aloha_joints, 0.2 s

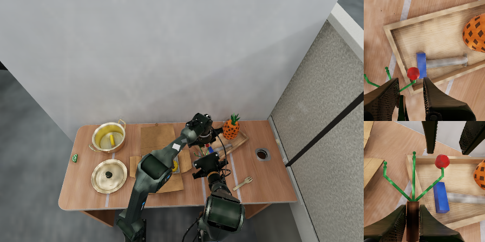R joints -18 80 -10 -37 -28 -1, 280 -167 60, 77 9 -63, 32 -91 25, 14. L joints -43 119 -103 -5 67 -60, 343 -167 124, 12 -19 -97, 32 -92 22, 29. Camera -122 -37 1001, 56 -2 -83, -3 -100 0
[-0.749, 2.077, -1.804, -0.086, 1.169, -1.047, 0.29, -0.315, 1.392, -0.171, -0.648, -0.493, -0.023, 0.14]

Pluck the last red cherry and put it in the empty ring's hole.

[-0.750, 2.082, -1.792, -0.088, 1.148, -1.045, 0.30, -0.315, 1.392, -0.171, -0.648, -0.493, -0.023, 0.09]
